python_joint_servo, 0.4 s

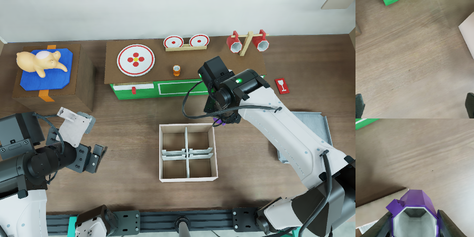R joints 28 97 84 -68 12 49, 317 -119 170, 21 -11 -97, -38 -92 2, 36. L joints 18 57 62 -72 20 39, 213 263 229, 45 -19 -87, -39 -92 0, 92. Camera 68 28 791, 35 -1 -94, -3 -100 0
right.servo_j([0.486, 1.697, 1.466, -1.194, 0.201, 0.860])
right.gripper.move(0.036)
left.servo_j([0.318, 0.997, 1.076, -1.256, 0.345, 0.673])
left.gripper.move(0.092)

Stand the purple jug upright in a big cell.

right.servo_j([0.660, 1.618, 1.510, -1.260, 0.170, 0.781])
right.gripper.move(0.030)
